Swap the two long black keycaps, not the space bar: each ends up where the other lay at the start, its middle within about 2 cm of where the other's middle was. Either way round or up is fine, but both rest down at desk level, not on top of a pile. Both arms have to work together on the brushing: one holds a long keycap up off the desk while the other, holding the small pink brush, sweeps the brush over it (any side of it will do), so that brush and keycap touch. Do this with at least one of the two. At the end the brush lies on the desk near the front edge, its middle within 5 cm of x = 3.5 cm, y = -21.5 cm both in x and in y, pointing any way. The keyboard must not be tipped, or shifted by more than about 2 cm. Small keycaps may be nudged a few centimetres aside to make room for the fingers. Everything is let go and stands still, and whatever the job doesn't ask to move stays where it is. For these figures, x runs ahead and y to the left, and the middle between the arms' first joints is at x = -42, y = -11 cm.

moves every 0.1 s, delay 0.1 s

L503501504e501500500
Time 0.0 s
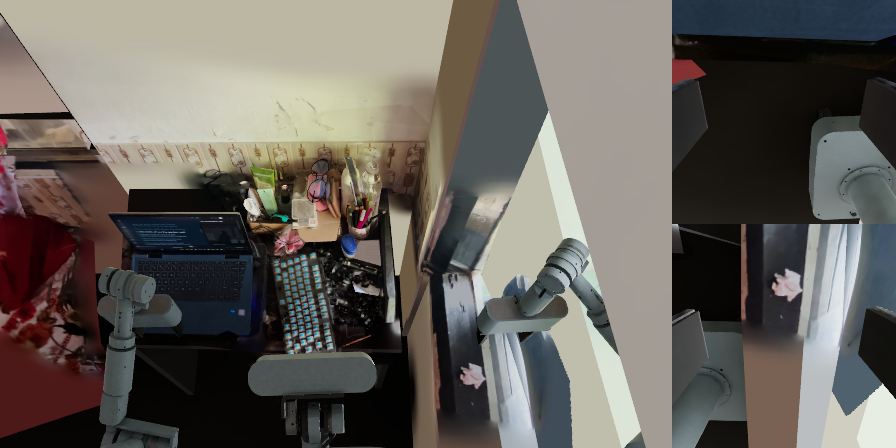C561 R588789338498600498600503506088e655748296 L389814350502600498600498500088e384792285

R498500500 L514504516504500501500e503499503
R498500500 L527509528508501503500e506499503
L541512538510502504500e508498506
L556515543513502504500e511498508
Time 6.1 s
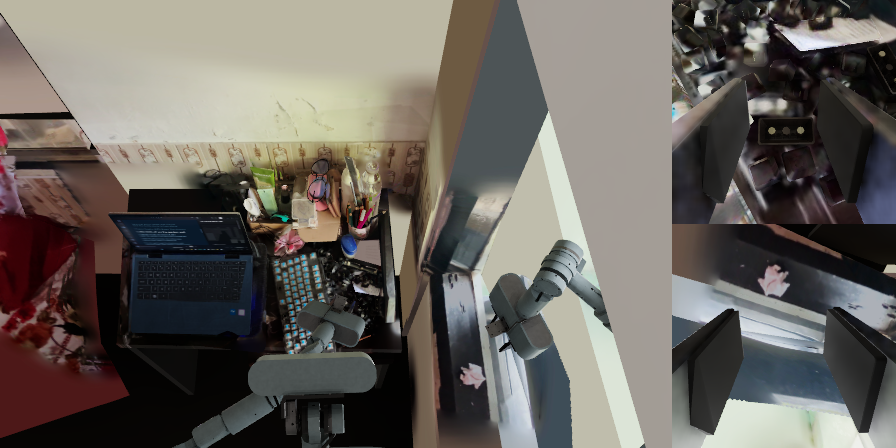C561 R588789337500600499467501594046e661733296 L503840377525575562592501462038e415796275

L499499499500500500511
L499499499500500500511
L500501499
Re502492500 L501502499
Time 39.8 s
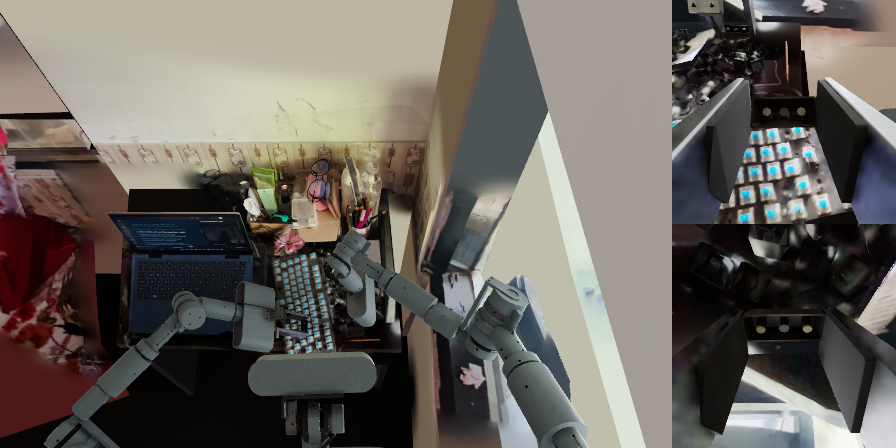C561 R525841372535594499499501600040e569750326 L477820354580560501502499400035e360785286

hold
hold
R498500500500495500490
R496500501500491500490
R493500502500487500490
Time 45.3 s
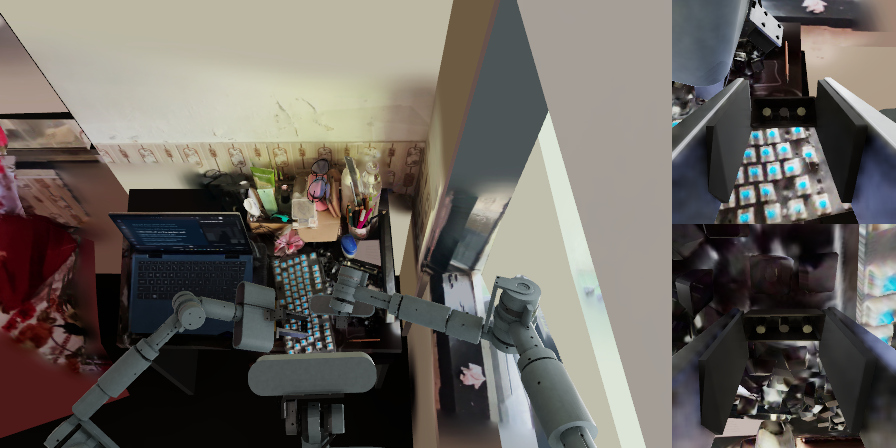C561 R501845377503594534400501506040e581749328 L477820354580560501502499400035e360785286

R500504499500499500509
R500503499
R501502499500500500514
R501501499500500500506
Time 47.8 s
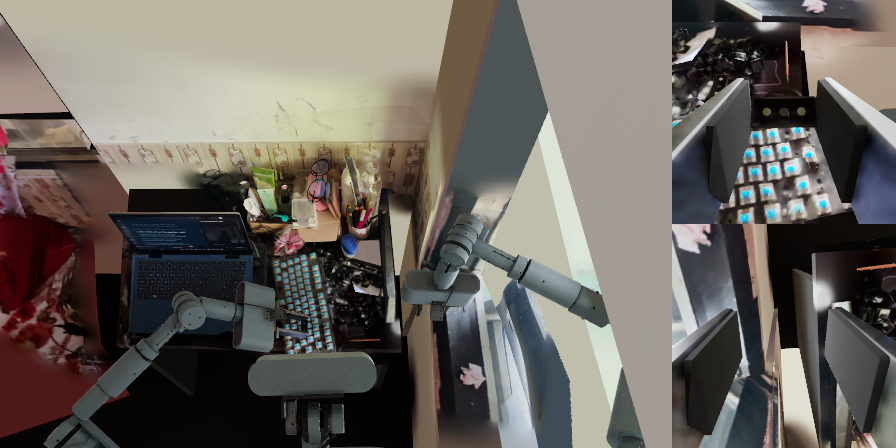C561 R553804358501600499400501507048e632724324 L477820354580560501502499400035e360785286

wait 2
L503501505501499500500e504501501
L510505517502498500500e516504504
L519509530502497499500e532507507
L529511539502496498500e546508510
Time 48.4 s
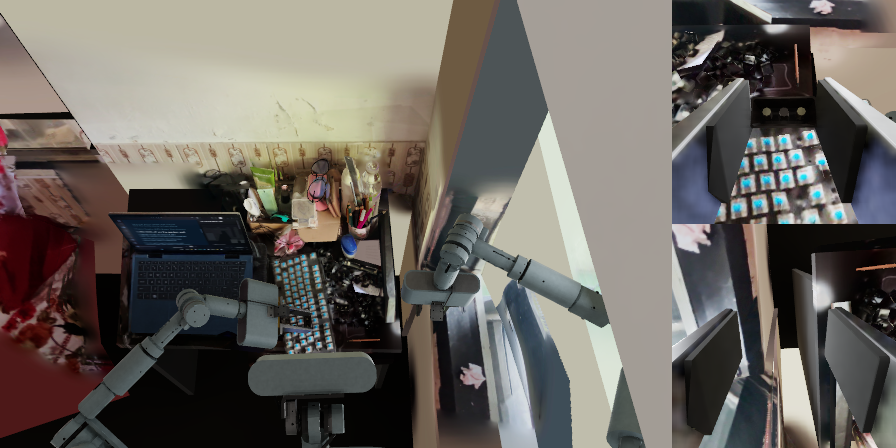C561 R553804358501600499400501507048e632724324 L480821359581559504503501400035e365786287

L538514541502495498500e556507511
L546517536501496498500e563504510
L553518526499498498500e567499510
L558516515e566495508
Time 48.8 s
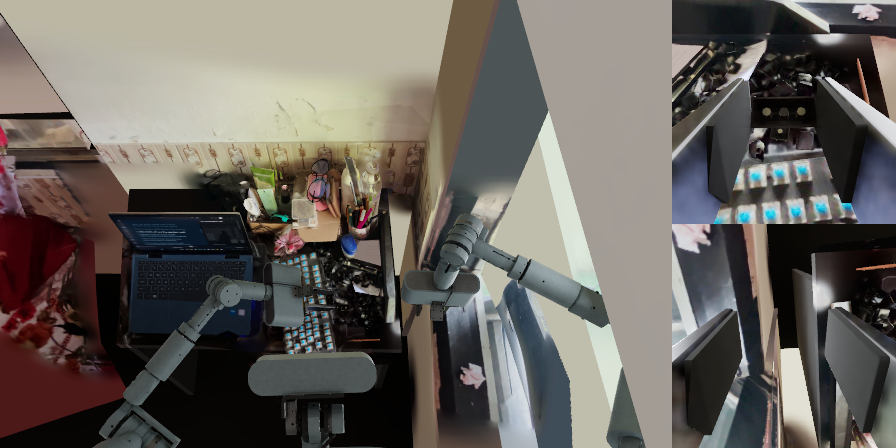C561 R553804358501600499400501507048e632724324 L496829375581557510509504401035e388788292

L558513504498501498500e562492505
L554511495498502498500e553490503
L544507491498502498500e540490502
L527503492e524493501
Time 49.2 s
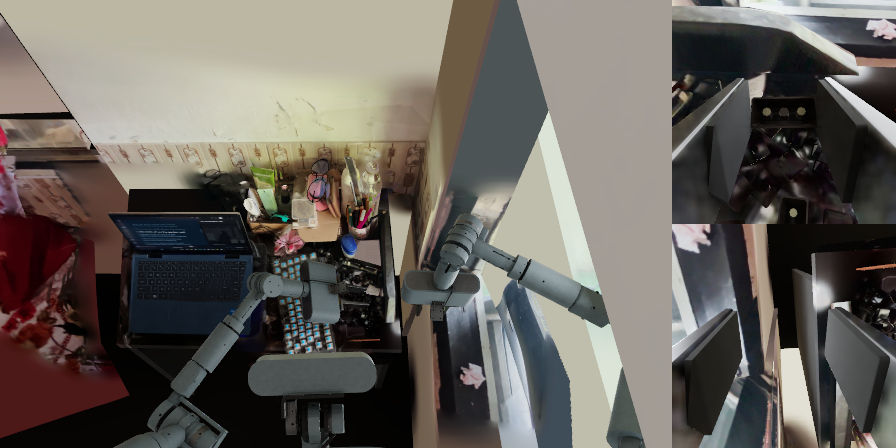C561 R553804358501600499400501507048e632724324 L518834377583556507508501400035e410785294

L510501497e510496501
hold
hold
L500500500500501500490
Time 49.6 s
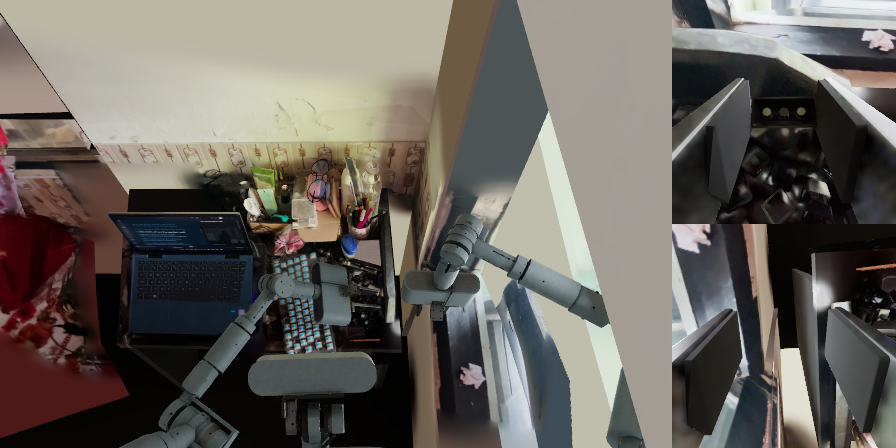C561 R553804358501600499400501507048e632724324 L523834376583555506507501400035e416784294

hold
L500500501500500500504
hold
L500500500500500500490
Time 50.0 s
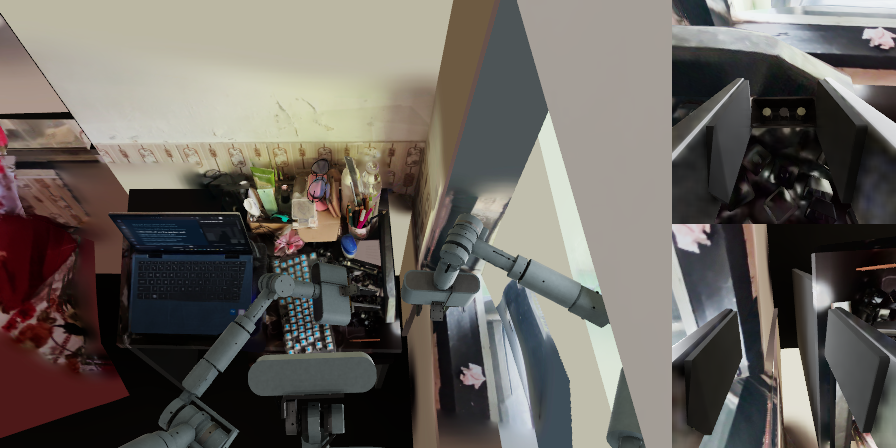C561 R553804358501600499400501507048e632724324 L523835376583555506507501400035e416784295

L502505500
L504511500500500500504
L504513500
L503508500499500500490e495496508
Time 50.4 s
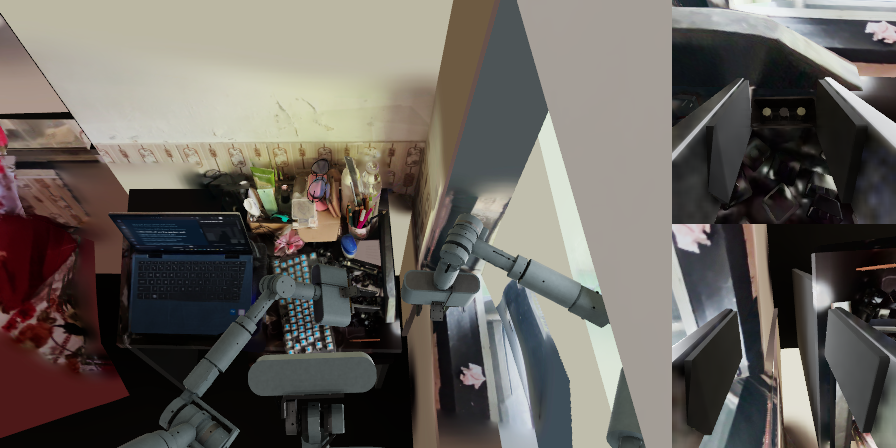C561 R553804358501600499400501507048e632724324 L523838376583555506507501400035e416783295

L504507500e494495510
L504509500500500501504
L504508500
L503507500500500500490
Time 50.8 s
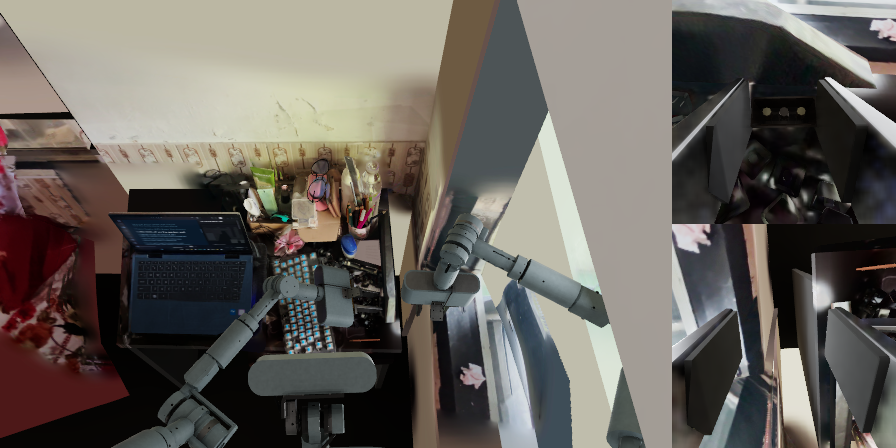C561 R553804358501600499400501507048e632724324 L525842377583555506508500400035e416782298

L502507500500500500504
L501505500e496497506
L500503500500500500505e494497506
L499504500
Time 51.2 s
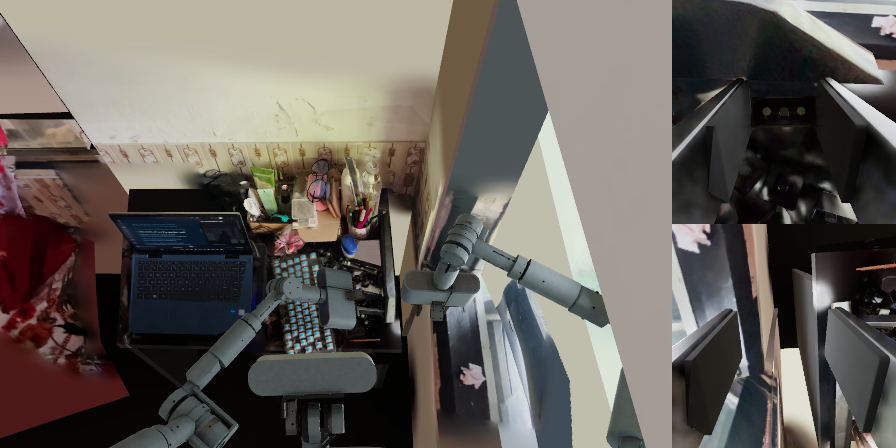C561 R553804358501600499400501507048e632724324 L526843376583555506507500400035e416781299

L499503500500501500514
L500500500500500500508
hold
hold
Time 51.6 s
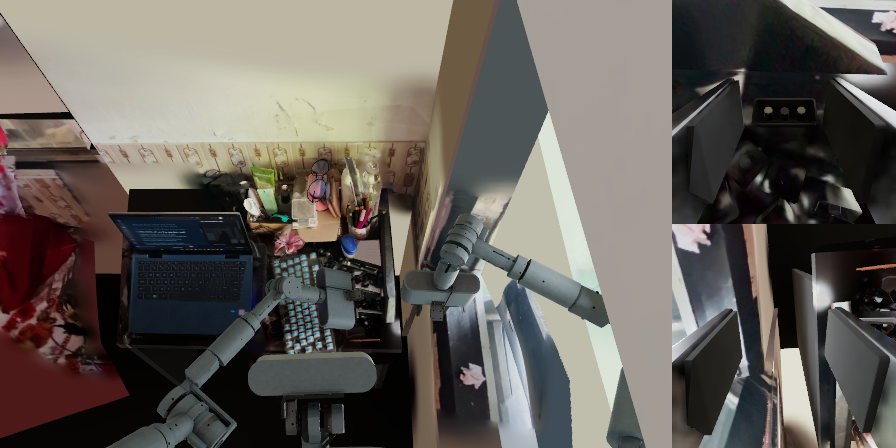C561 R553804358501600499400501507048e632724324 L526844376583555506507500400045e415780300

hold
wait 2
L498495500
L496491500
L495488500
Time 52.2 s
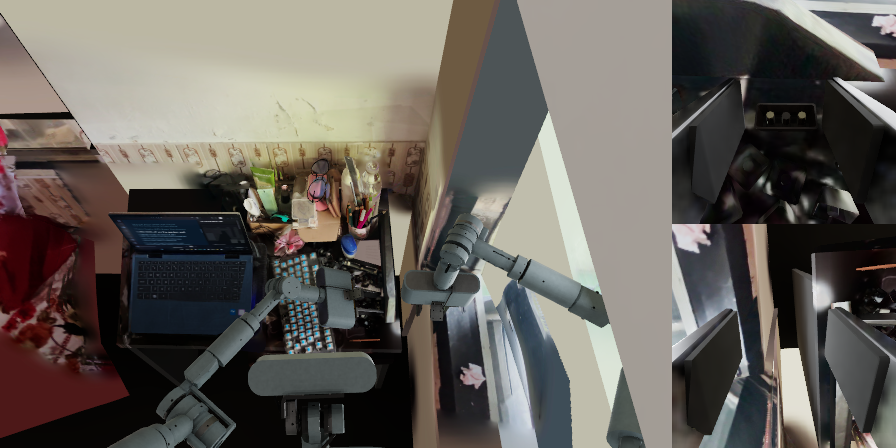C561 R553804358501600499400501507048e632724324 L526843377583555506507500400044e415781299

L495487500
L495490500
L497496500
Le495499503
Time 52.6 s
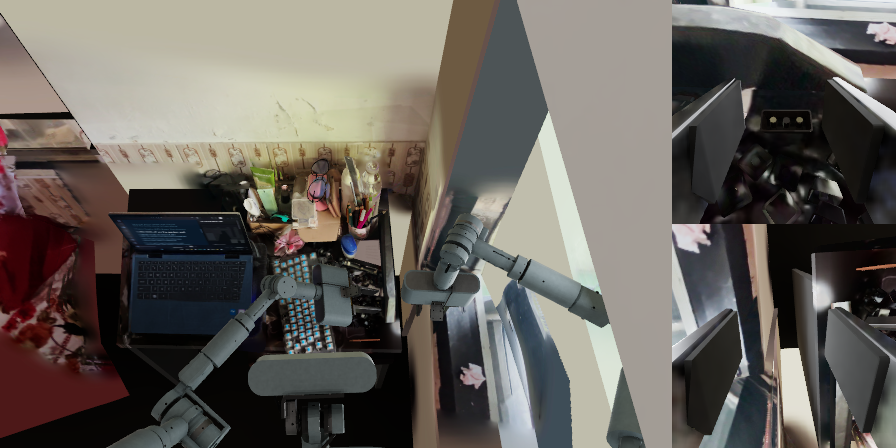C561 R553804358501600499400501507048e632724324 L524838377583555506507500400044e412782299

Le496498504
hold
hold
hold
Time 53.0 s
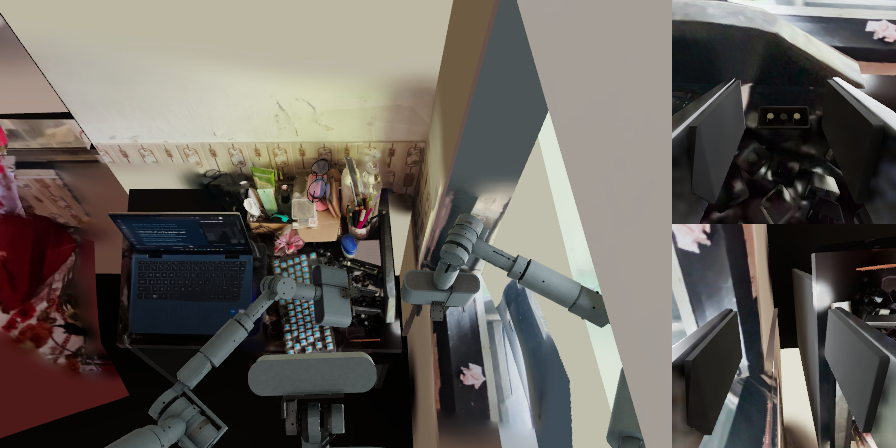C561 R553804358501600499400501507048e632724324 L523839376583555506507500400044e410782299

L497498501e496501500
L486496502e487504498
L472493502500498499500e475510493
L460489501500497498500e463514489
L451488496e455514485
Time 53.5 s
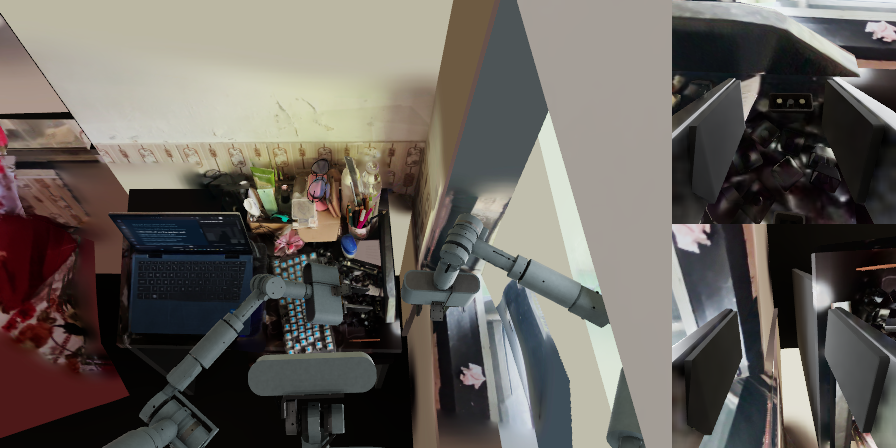C561 R553804358501600499400501507048e632724324 L516836377584554508509500400044e403784297

L446484491500499500500e450513483
L444481484e446511480
L446479477e445508477
L451479471501501501500e447504477
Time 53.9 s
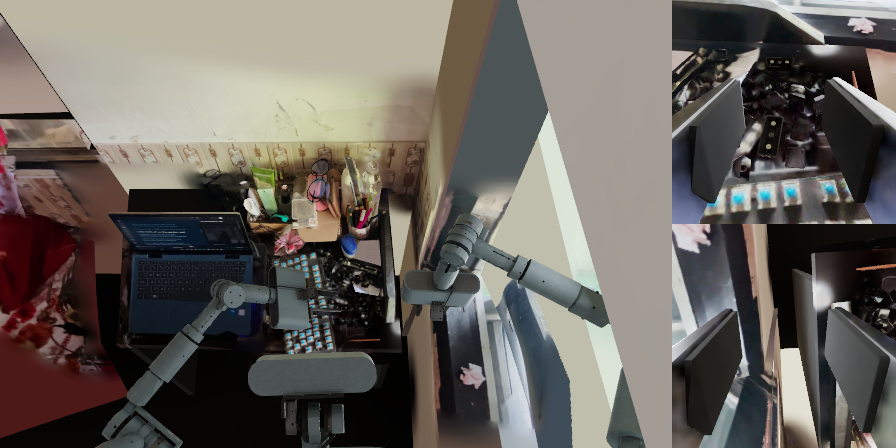C561 R553804358501600499400501507048e632724324 L494828371584554508510500400044e383789290

L457480469e453501479
L465483470500502501500e461499482
L474488475500503502500e471497487
L485492484e483498493
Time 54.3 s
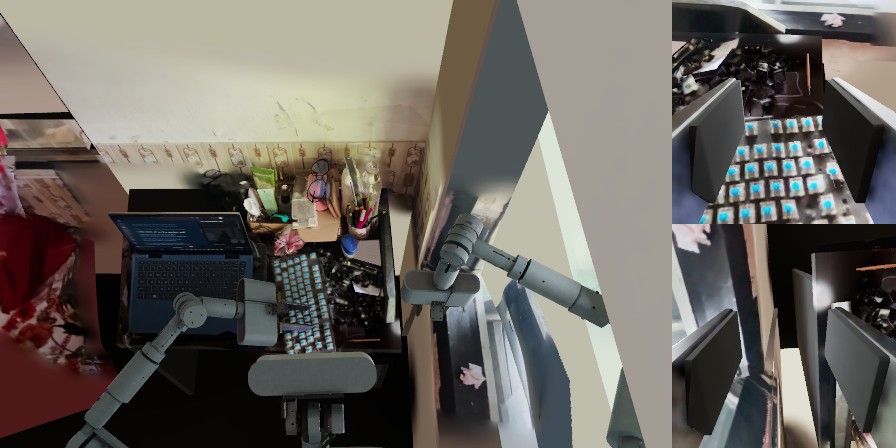C561 R553804358501600499400501507048e632724324 L478819358583555507507501400044e366790281

L494497494e493499497
hold
hold
hold
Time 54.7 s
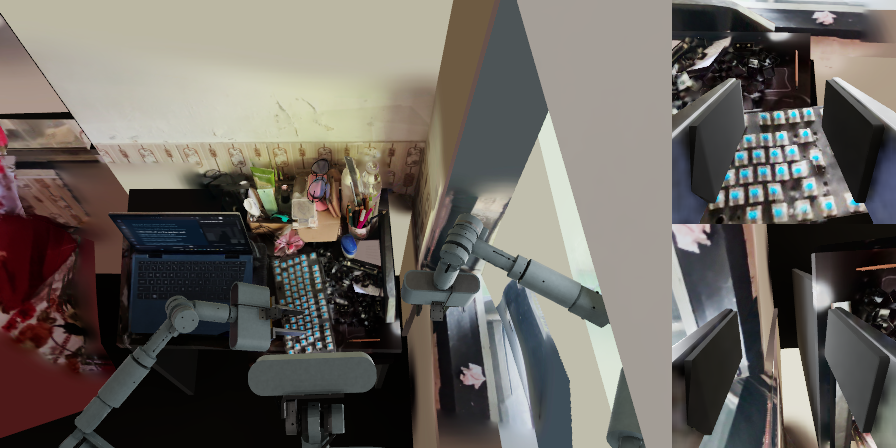C561 R553804358501600499400501507048e632724324 L476818356583555506506501400044e362789279

hold
hold
hold
hold
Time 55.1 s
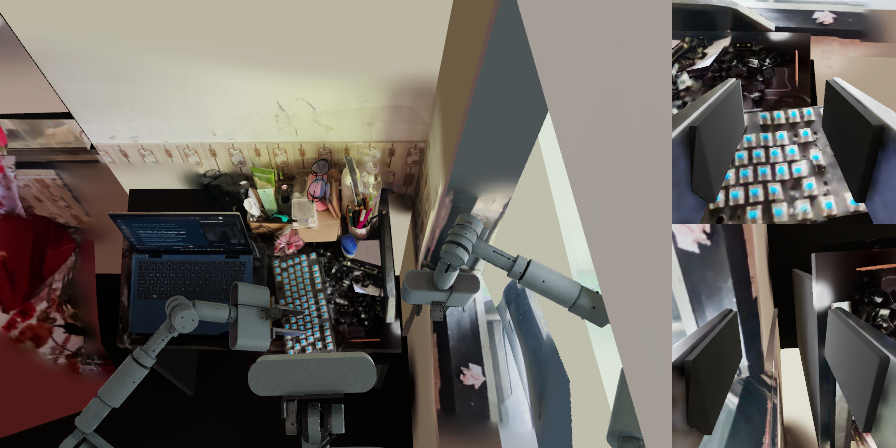C561 R553804358501600499400501507048e632724324 L476818356583555506506501400044e362789279

hold
hold
hold
hold
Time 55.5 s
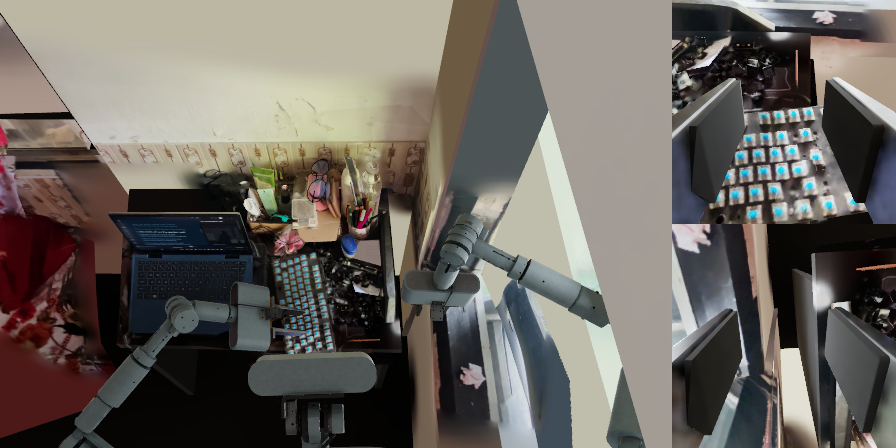C561 R553804358501600499400501507048e632724324 L476818356583555506506501400044e362789279

hold
hold
hold
hold
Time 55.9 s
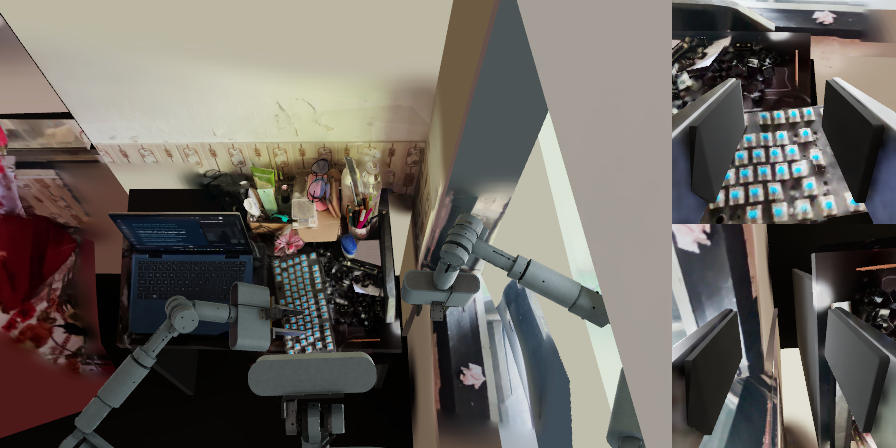C561 R553804358501600499400501507048e632724324 L476818356583555506506501400044e362789279

done
